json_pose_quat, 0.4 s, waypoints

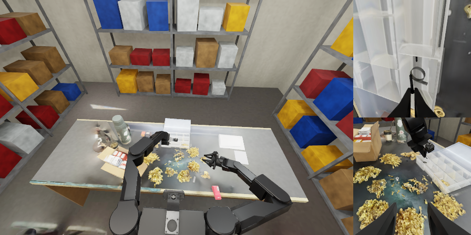R 439 -206 188, 42 87 -26, 90 -43 1, 37. L 658 104 65, 38 -1 -92, -92 5 -38, 4. Camera -100 -19 1156, 70 3 -71, 5 -100 0
{"right": {"position": [0.439, -0.206, 0.188], "rotation": [0.322, -0.671, -0.425, -0.515], "gripper": 0.037}, "left": {"position": [0.658, 0.104, 0.065], "rotation": [0.139, -0.674, 0.712, -0.137], "gripper": 0.004}}

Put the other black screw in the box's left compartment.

{"right": {"position": [0.440, -0.205, 0.188], "rotation": [0.322, -0.671, -0.426, -0.515], "gripper": 0.038}, "left": {"position": [0.660, 0.098, 0.052], "rotation": [0.141, -0.674, 0.712, -0.137], "gripper": 0.000}}
